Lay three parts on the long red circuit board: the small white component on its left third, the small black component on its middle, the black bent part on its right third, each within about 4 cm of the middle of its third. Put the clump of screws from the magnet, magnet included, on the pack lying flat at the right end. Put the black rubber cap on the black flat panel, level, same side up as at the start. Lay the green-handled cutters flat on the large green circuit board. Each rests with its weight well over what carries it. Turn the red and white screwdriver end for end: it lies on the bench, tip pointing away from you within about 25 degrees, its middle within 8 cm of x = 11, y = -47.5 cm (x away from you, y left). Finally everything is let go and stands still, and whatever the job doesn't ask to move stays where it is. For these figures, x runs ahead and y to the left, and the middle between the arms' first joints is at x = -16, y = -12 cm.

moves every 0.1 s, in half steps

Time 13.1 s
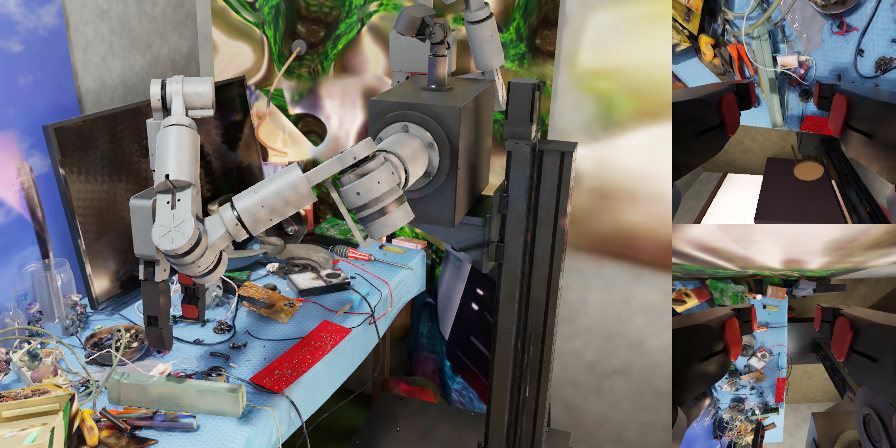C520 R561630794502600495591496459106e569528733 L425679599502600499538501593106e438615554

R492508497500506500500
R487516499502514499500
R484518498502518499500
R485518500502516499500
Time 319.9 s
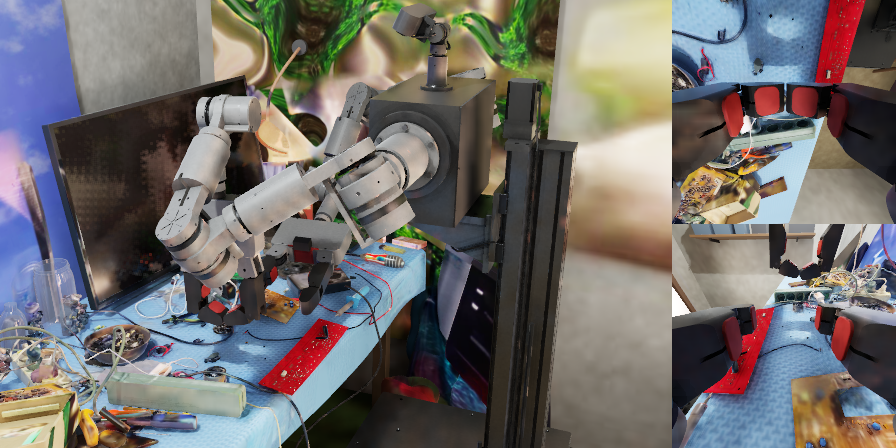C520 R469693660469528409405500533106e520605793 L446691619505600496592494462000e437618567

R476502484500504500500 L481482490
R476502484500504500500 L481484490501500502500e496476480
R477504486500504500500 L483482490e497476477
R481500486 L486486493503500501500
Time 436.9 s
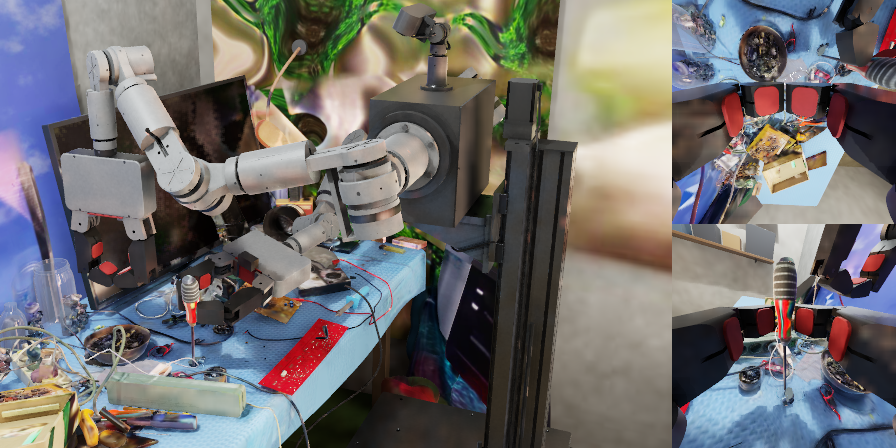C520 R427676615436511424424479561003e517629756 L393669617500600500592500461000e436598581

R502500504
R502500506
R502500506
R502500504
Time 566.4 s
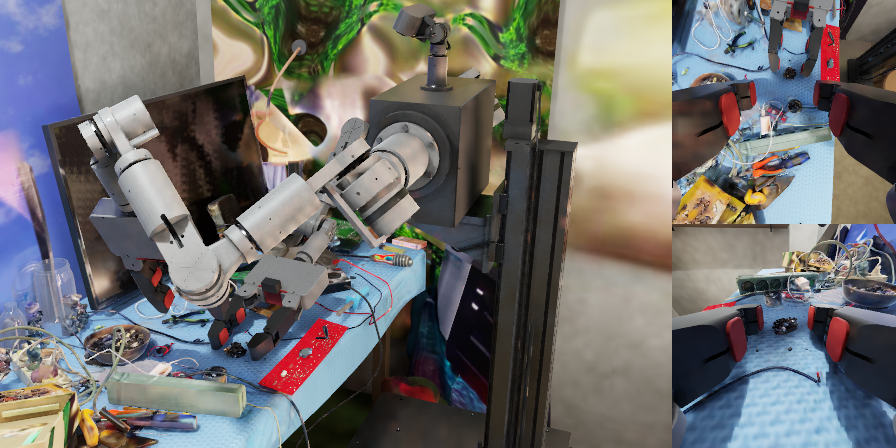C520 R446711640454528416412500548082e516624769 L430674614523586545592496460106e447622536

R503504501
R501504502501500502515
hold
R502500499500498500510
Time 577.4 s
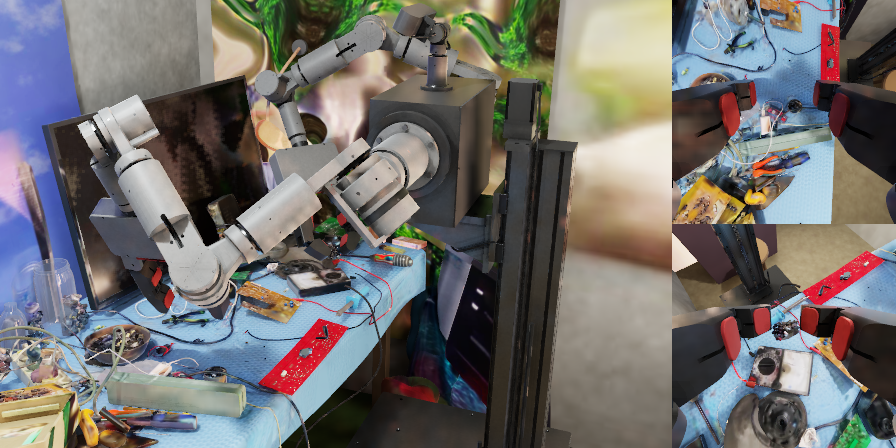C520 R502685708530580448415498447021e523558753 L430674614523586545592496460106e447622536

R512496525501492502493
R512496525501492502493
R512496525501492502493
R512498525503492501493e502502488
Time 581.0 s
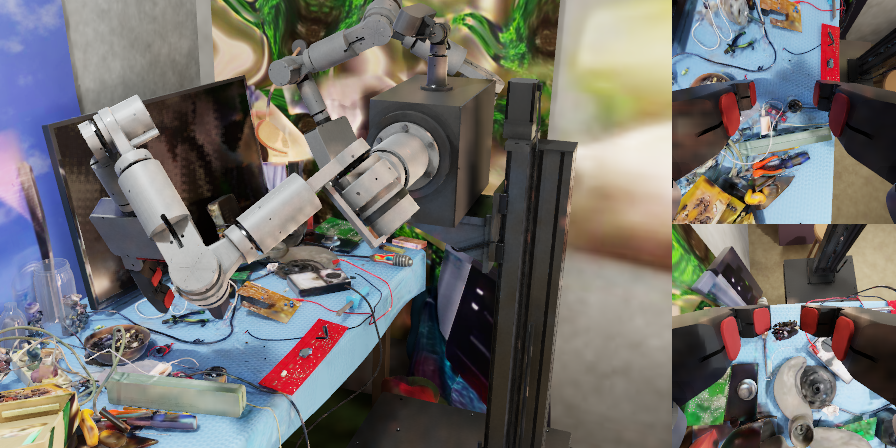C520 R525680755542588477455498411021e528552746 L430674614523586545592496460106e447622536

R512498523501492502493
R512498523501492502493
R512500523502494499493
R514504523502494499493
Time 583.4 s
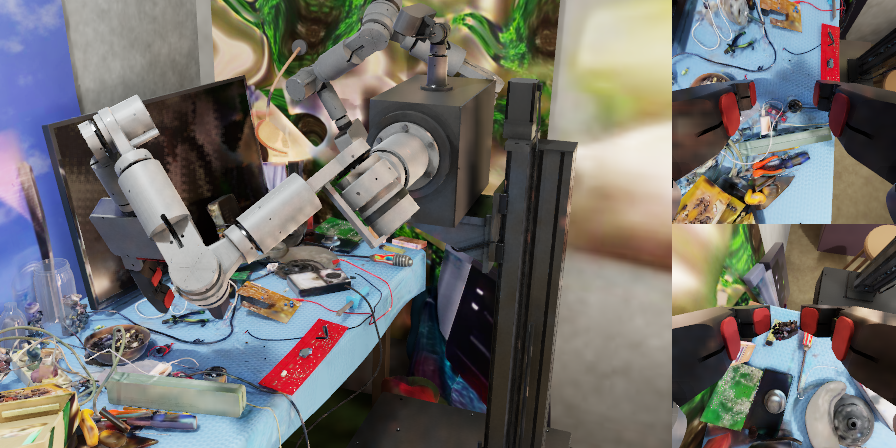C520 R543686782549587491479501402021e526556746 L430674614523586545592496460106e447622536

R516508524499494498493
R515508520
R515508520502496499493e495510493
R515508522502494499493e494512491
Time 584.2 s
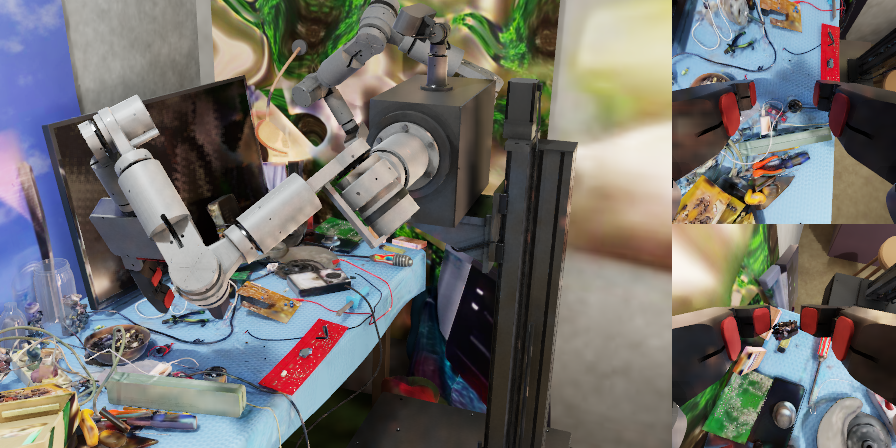C520 R550690791550586494487501401021e524558747 L430674614523586545592496460106e447622536

R515508522502494499493e494512496
R515508520e493514494
R514506518499496498493
R513506516499496498493
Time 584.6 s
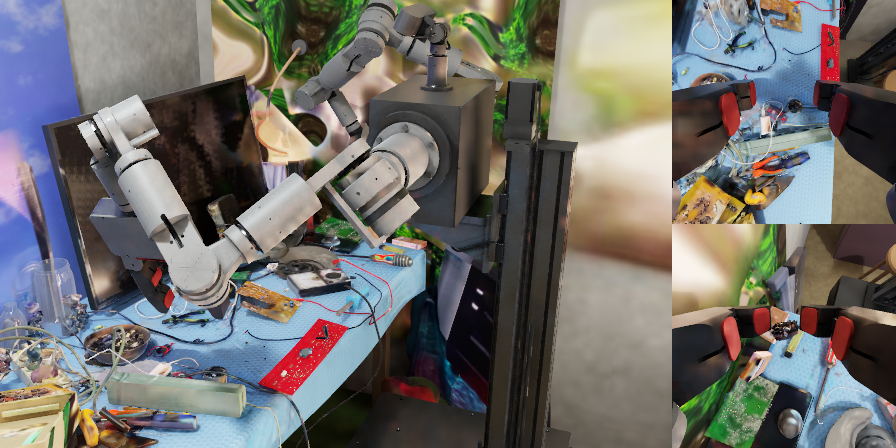C520 R553691795551586496490502401021e523560747 L430674614523586545592496460106e447622536

R511506515500496500493
R510504513
R509504511500496500493
R509504511e496510495
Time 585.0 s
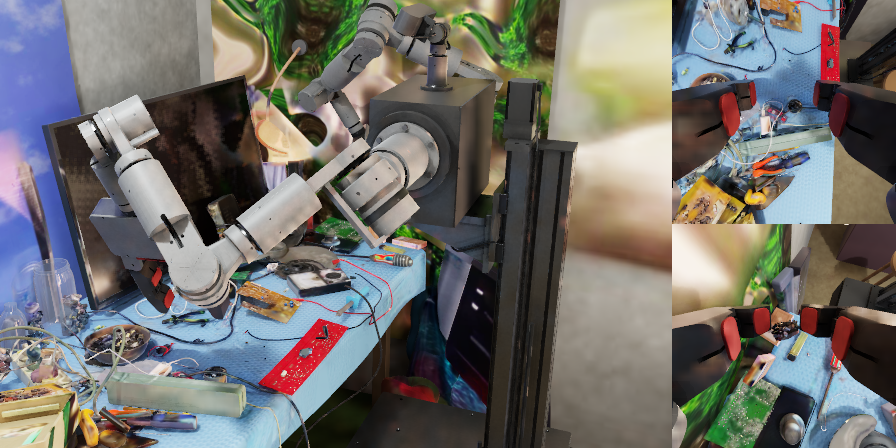C520 R555692798551586498493502400021e523561748 L430674614523586545592496460106e447622536

R506504510e495512493
R506504510501498497493
R506504509
R507502506
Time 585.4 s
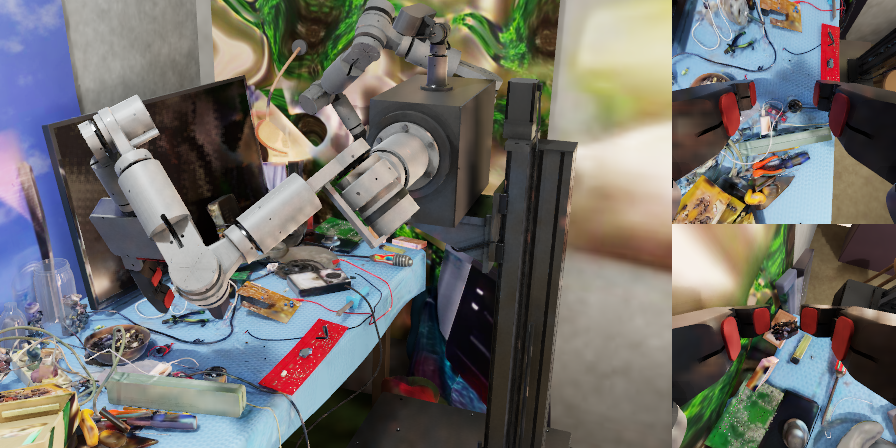C520 R556693799552585498494502400021e522563748 L430674614523586545592496460106e447622536

R505502507500498500493
R505502507
R504502505
R504502505
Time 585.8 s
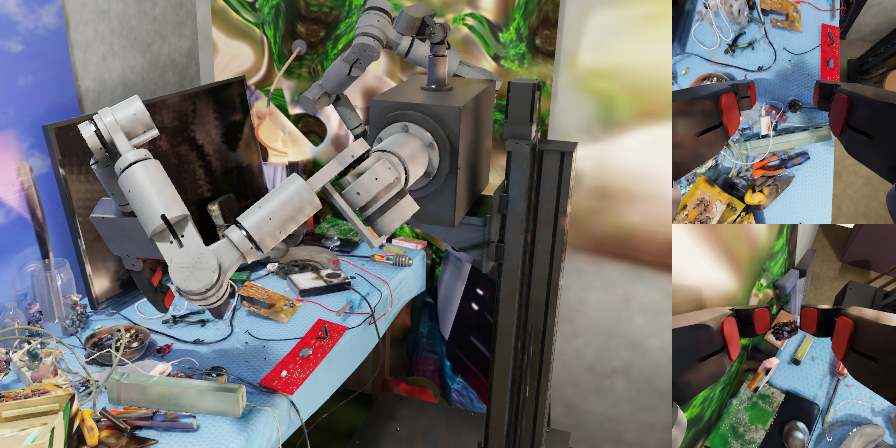C520 R557693800552585499495502400021e522563748 L430674614523586545592496460106e447622536

R502502506500498500493
R502500506
R504500505
R503502503
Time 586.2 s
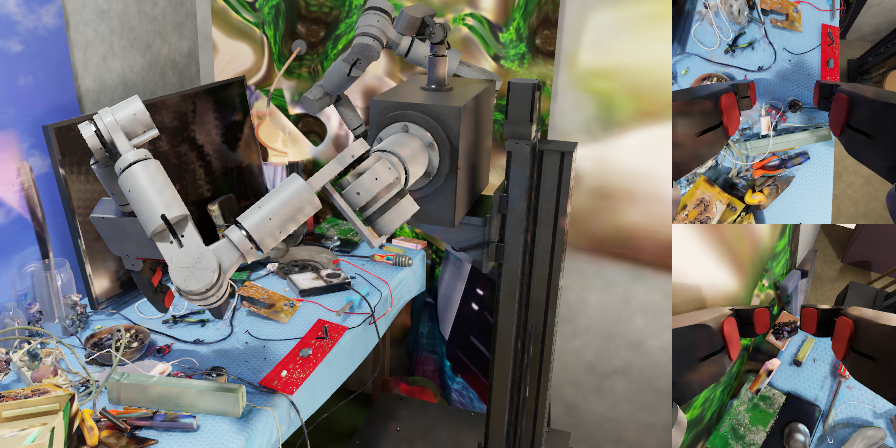C520 R558694801552585499496502400021e522563748 L430674614523586545592496460106e447622536

R502502504
R503502503500498500493
R504500505
R502500506
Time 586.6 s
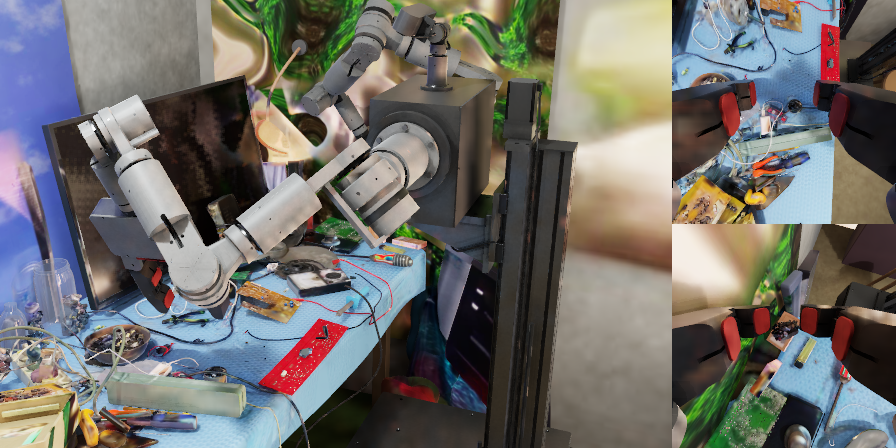C520 R558694802552585500497502400021e522563748 L430674614523586545592496460106e447622536

R502502504
R503502503e497508493
R503502503502498499493e497508493
hold
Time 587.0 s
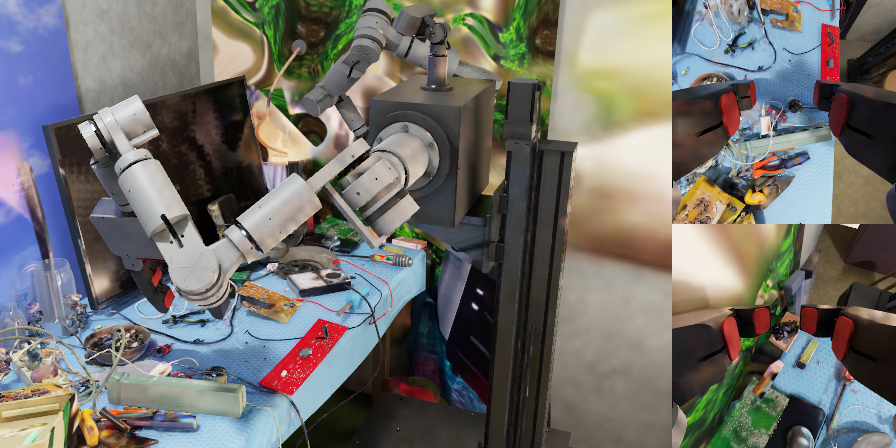C520 R559695803552585501497502400021e522564748 L430674614523586545592496460106e447622536

hold
hold
hold
R504508500
R507518501
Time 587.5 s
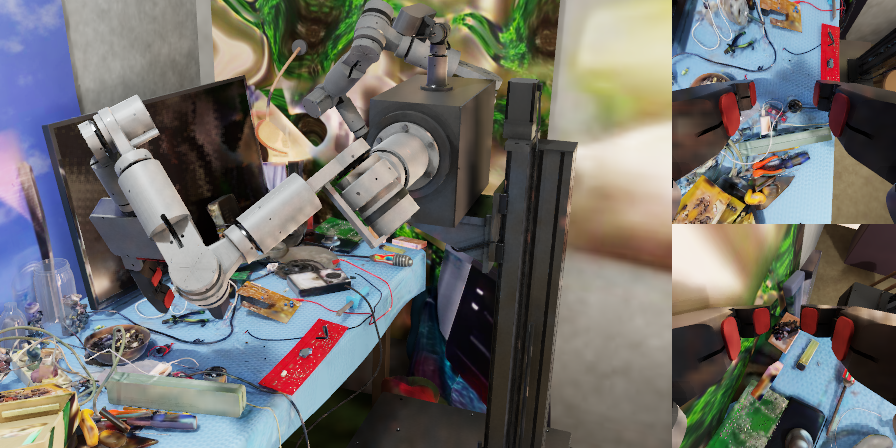C520 R559695803552585501498503400021e521564748 L430674614523586545592496460106e447622536

R508520503
R507518501
R507516501
R507516501
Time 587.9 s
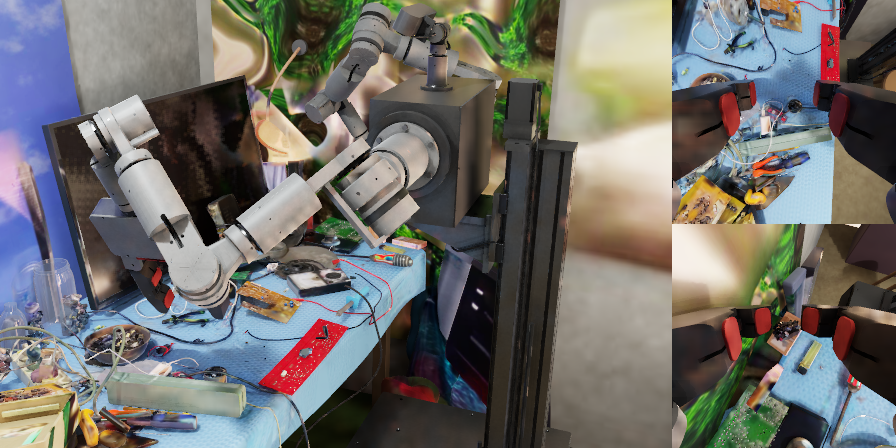C520 R561699803552585501498503400021e520566748 L430674614523586545592496460106e447622536

R505514502
R504512500
R503510501
R504510500
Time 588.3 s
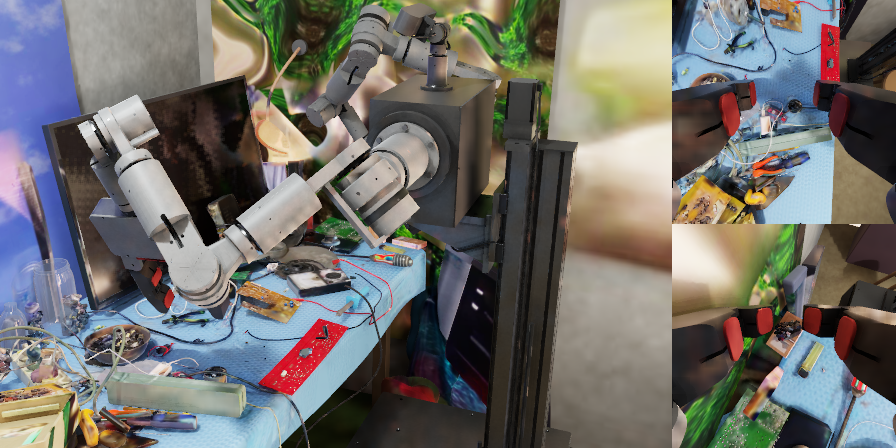C520 R561701803552585501497503400021e520567749 L430674614523586545592496460106e447622536

R503506501
R500500500
R500500500
R504502500
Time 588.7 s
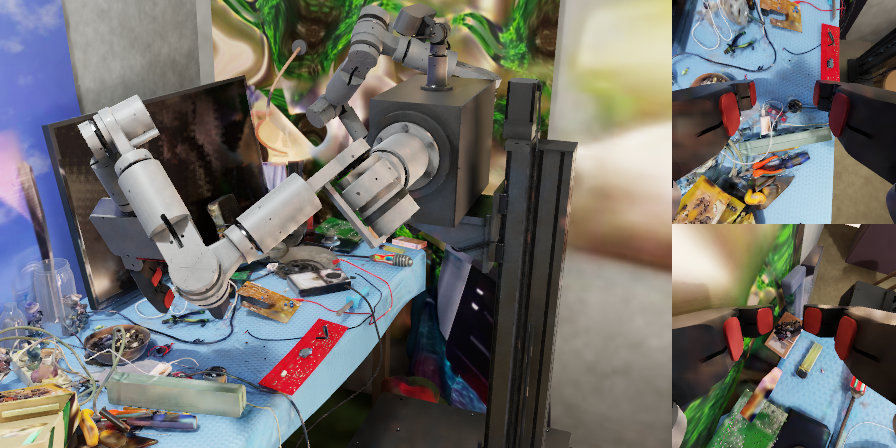C520 R561702803553585501497503400021e520567749 L430674614523586545592496460106e447622536

hold
hold
hold
R502504499504500498493
R503508497506498498493
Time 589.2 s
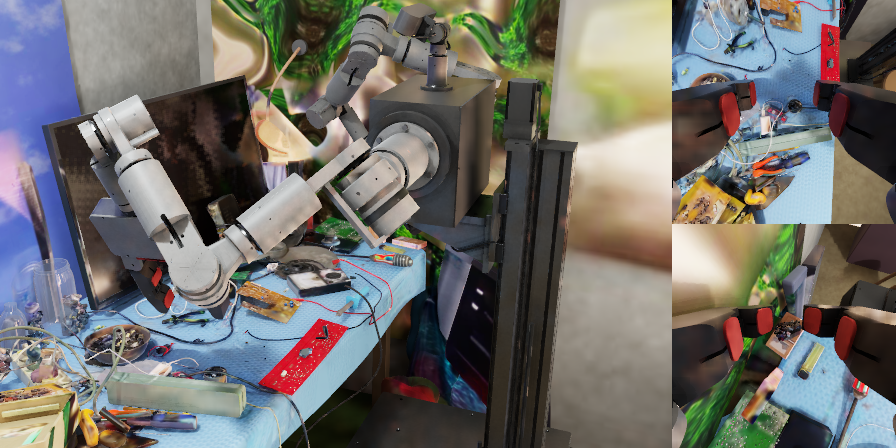C520 R562702803553585503498504400021e520568748 L430674614523586545592496460106e447622536

R503508497508498499494
R501506497506498500494
R500506500
R500508500
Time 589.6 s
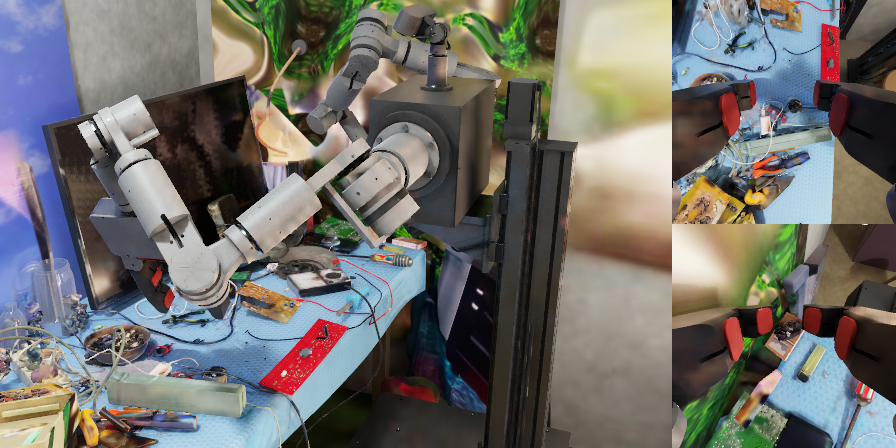C520 R562704803554584506499508400021e520569744 L430674614523586545592496460106e447622536

R500506500
R500506500
R502506499
R500504500e500494511
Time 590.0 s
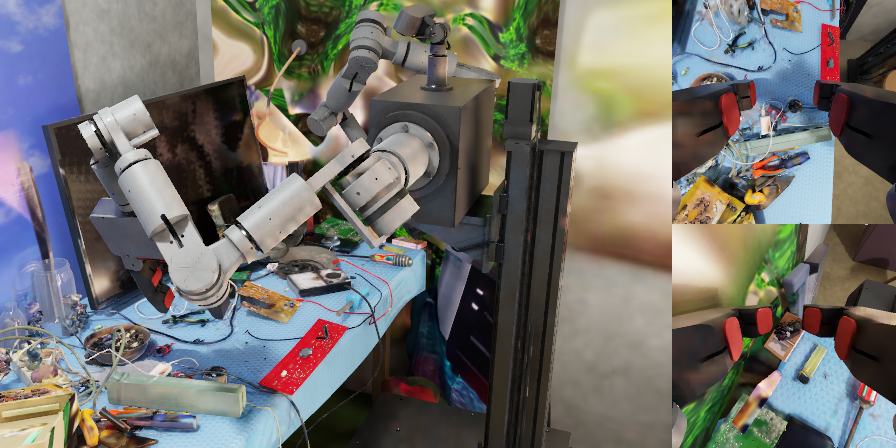C520 R562705803554584506499508400021e519570744 L430674614523586545592496460106e447622536

R500504500e500494511
R500506500
R500506500
hold
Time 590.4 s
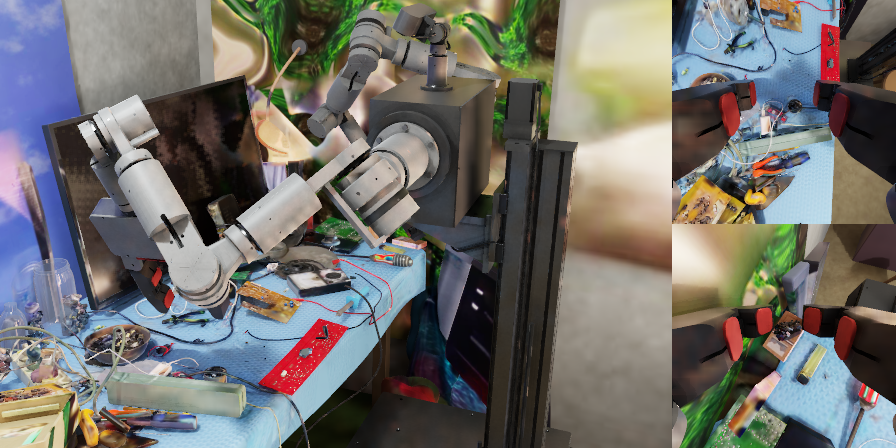C520 R563706802554584506499508400020e519569745 L430674614523586545592496460106e447622536

R500504500
R501504502
R500504500
R500504500
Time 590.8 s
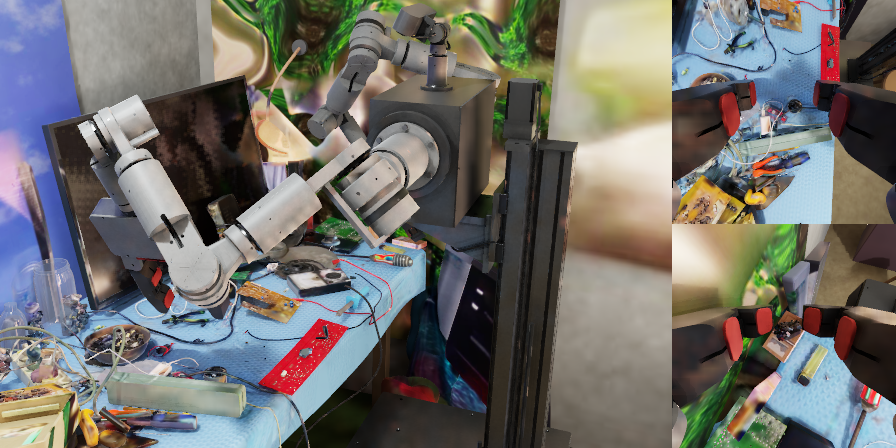C520 R563706803554584506499508400020e519570745 L430674614523586545592496460106e447622536

R500504500
hold
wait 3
R498500501500500500540
R500500500500500500540
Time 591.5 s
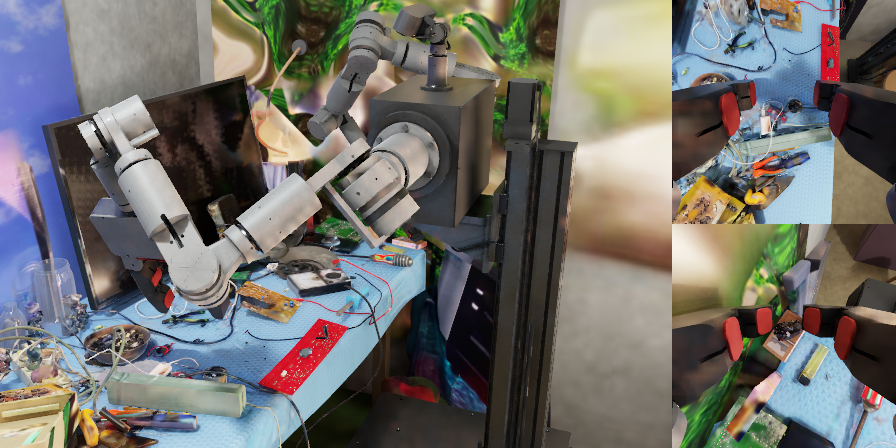C520 R562707803554584506499508400020e519570745 L430674614523586545592496460106e447622536

R500500500500500500540
R501500502500500500540
R500500500500500500540
R500500500500500500525
